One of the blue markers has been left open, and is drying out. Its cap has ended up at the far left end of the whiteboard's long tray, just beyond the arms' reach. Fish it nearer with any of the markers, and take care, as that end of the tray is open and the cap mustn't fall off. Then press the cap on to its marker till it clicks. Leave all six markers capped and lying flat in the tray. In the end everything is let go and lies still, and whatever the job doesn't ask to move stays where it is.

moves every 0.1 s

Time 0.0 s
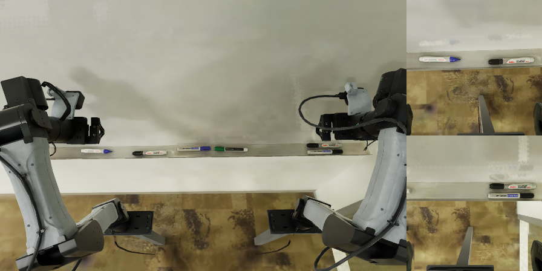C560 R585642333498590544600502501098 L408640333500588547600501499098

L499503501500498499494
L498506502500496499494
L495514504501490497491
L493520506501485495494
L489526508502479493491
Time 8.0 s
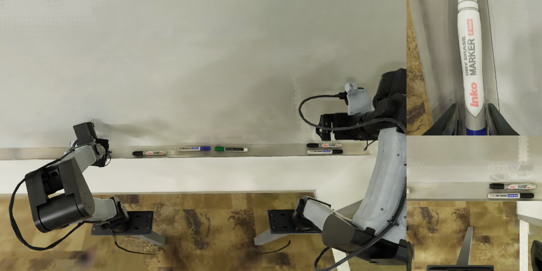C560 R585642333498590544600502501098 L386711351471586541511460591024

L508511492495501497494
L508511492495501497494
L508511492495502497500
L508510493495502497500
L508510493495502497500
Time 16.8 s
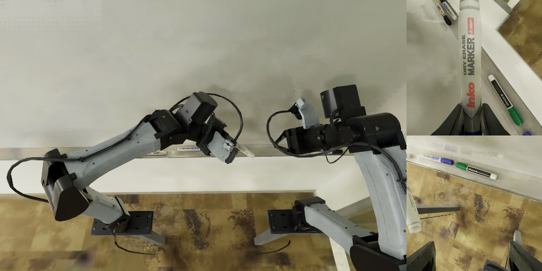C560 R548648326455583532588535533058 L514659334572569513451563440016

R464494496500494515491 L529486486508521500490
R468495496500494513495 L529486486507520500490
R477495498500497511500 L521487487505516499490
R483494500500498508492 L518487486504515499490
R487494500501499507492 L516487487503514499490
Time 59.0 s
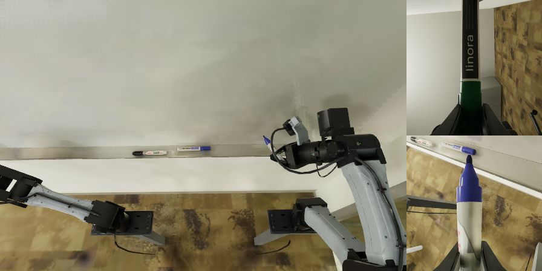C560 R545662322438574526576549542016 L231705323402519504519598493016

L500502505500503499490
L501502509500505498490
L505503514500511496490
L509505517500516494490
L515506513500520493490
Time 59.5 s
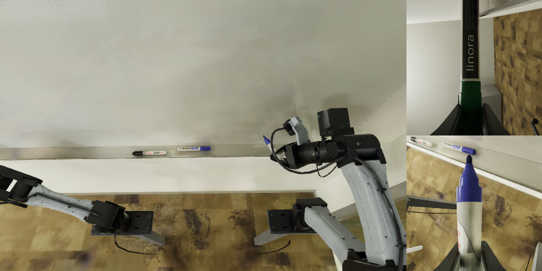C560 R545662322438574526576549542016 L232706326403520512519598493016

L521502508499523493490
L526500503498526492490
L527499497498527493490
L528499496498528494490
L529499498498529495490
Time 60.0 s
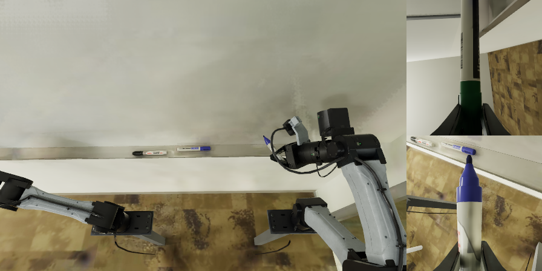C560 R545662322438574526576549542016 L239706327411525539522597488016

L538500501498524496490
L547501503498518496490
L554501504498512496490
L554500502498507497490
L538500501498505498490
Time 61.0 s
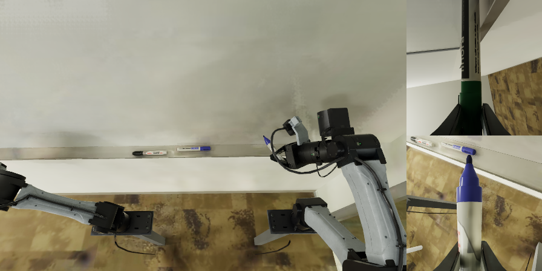C560 R545662322438574526576549542016 L267706326420526554520597484016

L536500500499501497490
L538500500498501497490
L540500499
L534500498
L536500498
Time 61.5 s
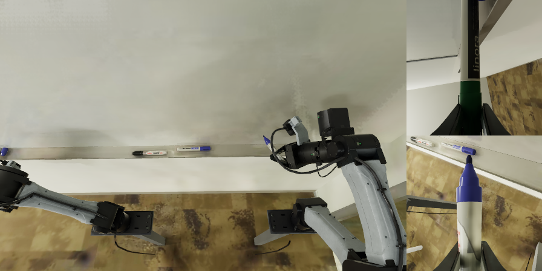C560 R545662322438574526576549542016 L280706327420526554521596483016

L540500497
L535500497
L537500498499500497490
L539500498499500497490
L535500497499500496490
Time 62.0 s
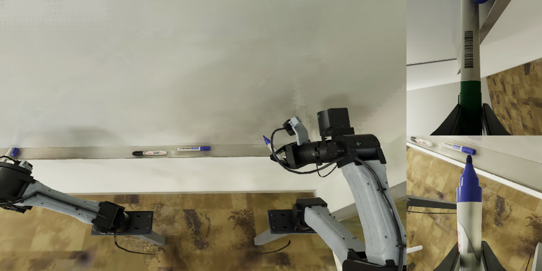C560 R545662322438574526576549542016 L292706327421527554521596483016

L537500498500499495490
L540501498500499495490
L549501499500499494490
L551501501500499494490
L538501500500506495490
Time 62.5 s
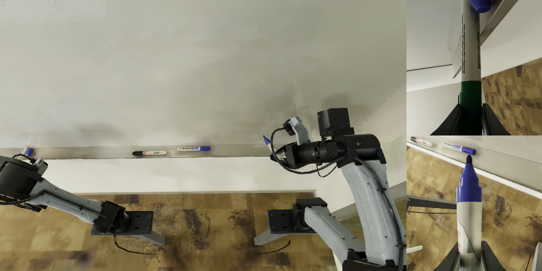C560 R545662322438574526576549542016 L308706329422530555524595482016

L525501498500513496490
L516500500501521497490
L515500502500526497490
L524501504500522497490
L535502506500517497490
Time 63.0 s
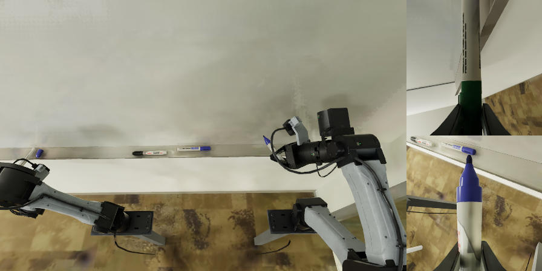C560 R545662322438574526576549542016 L311705328433530568521595478016

L545504505500511496490
L548502502500507497490
L545501500500505497490
L541501501500504498490
L534501501500503498490
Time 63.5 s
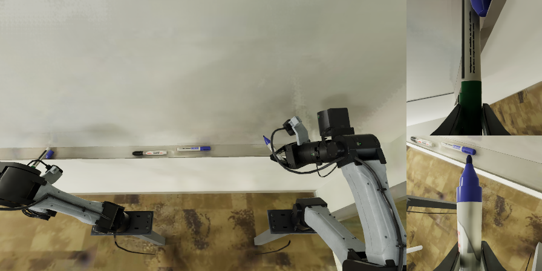C560 R545662322438574526576549542016 L324706328438530572520595477016

L529501501500502498490
L525501500500502497490
L522501499
L520501499
L520501499
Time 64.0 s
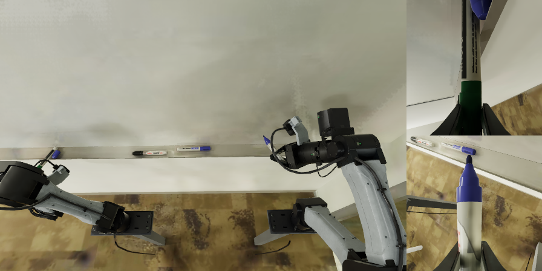C560 R545662322438574526576549542016 L330706329439530573520595477016

L517501499
L517501498
L517501498
L516501498
L514501499
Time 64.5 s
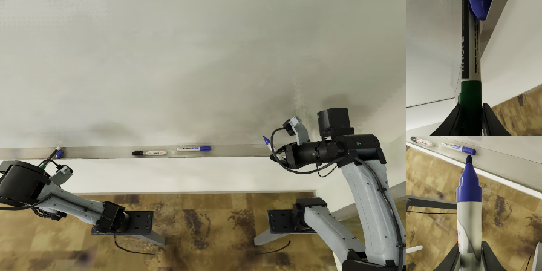C560 R545662322438574526576549542016 L333706329439530573519595477016

L511501499
L510501499
L510501498500500497490
L510501498500500497490
L510501498500500497490
L510501498500500497490
L510501498500500497490
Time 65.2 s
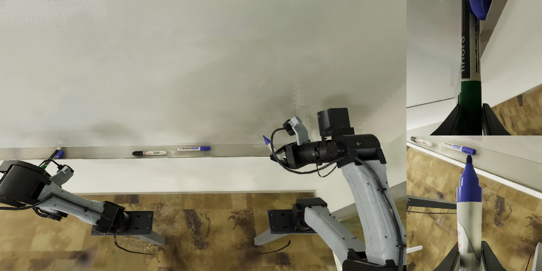C560 R545662322438574526576549542016 L334706329439530573520595477016

L508501499
L504501500
L502501500
hold
hold
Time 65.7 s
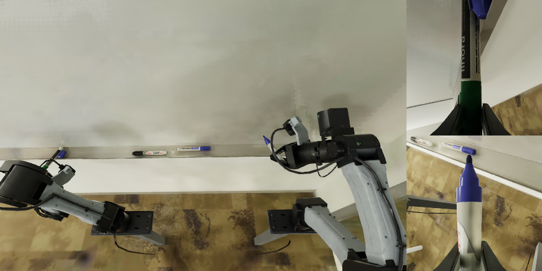C560 R545662322438574526576549542016 L335706329440531573521595477016

L498498498
L495495496
L491487493
L488480492
L493468490500501500490
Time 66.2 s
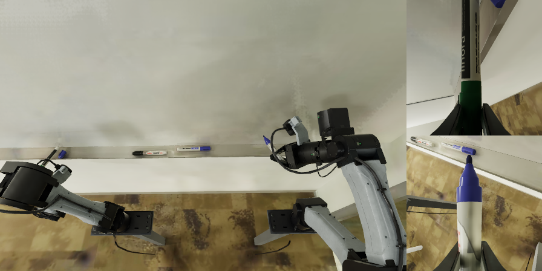C560 R545662322438574526576549542016 L333701327438531572522595477016

L504463491498502498490
L523472493494504494490
L536486495491505490490
L540502496490505487490
L546514496488505484490
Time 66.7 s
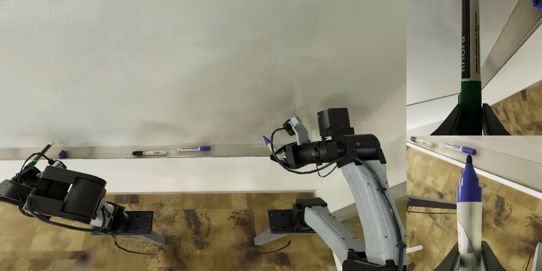C560 R545662322438574526576549542016 L339685325439532572519595474016

L551521496487506483490
L554521496486506483490
L541520495489504486490
L541520496488505485490
L543519496487506485490
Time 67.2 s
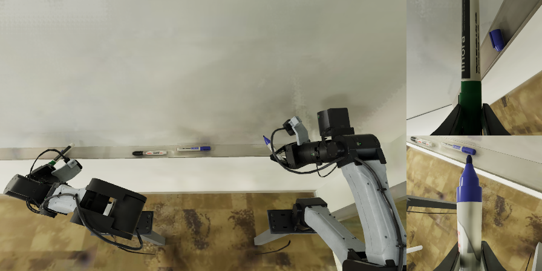C560 R545662322438574526576549542016 L357687325450549571531587461016

L550513498487507486490
L537507498490506490490
L536504499490507491490
L537503499489508490490
L545501502488510490490
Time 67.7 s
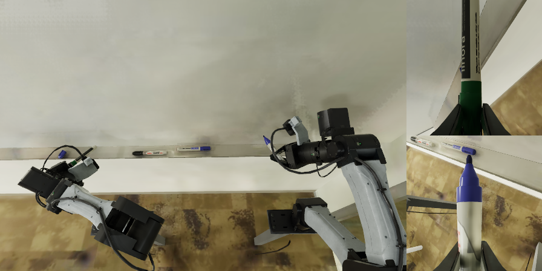C560 R545662322438574526576549542016 L373689327464563569536578448016

L534499500491508493490
L534500500491507492490
L536501500490508491490
L543500503490510490490
L529498501493506493490
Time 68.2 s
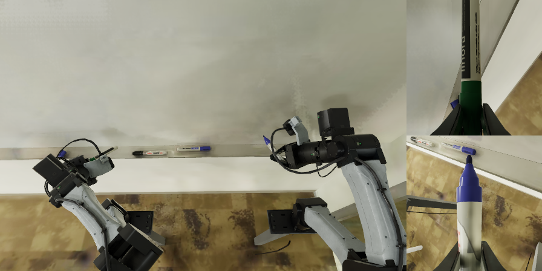C560 R545662322438574526576549542016 L389689330481571568531570435016

L528498501493505493490
L532499502493506493490
L541496506493510492490
L529495504495506494490
L526496503496504494490
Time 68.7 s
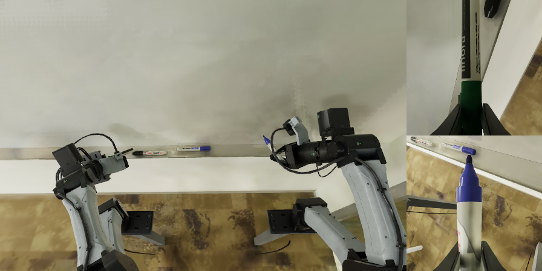C560 R545662322438574526576549542016 L404690332496577563527562426016

L529497505496504494490
L539497508496508493490
L529496507497505494490
L526496507497503495490
L529496509498502495490
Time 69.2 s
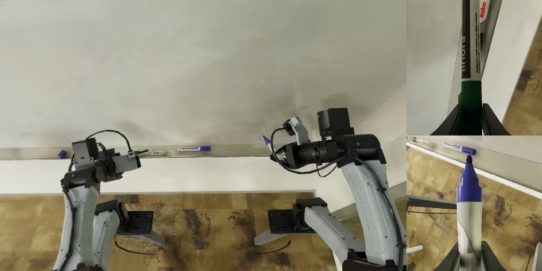C560 R545662322438574526576549542016 L416691334508580559522556420016

L538495512499506494490
L528493512500503495490
L526493514501501495490
L531492516503501495490
L540492517503504494490
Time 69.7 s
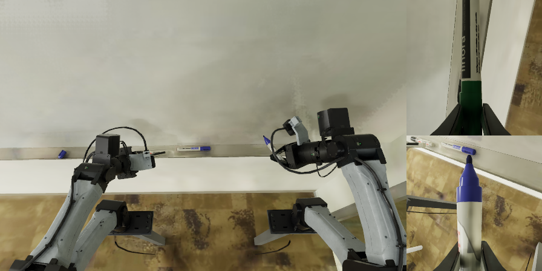C560 R545662322438574526576549542016 L431693335520582553516551415016

L530492516504502495490
L530492517504500494490
L535492517505501494490
L543493517504503493490
L534492516504501494490
